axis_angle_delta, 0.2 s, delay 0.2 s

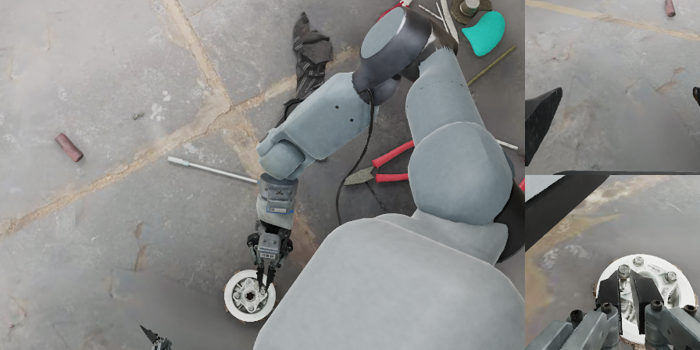R 161 -34 85, -38 74 -55, 87 48 5, 10. L 304 211 234, 81 -12 -58, -14 -99 1, 101. Camera 109 41 1453, 14 -19 -97, -81 -59 0

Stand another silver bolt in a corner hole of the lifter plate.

right position: -0.2 0.2 -0.2; rotation: -0.29 0.93 -0.21 1.1; gripper: 0.4
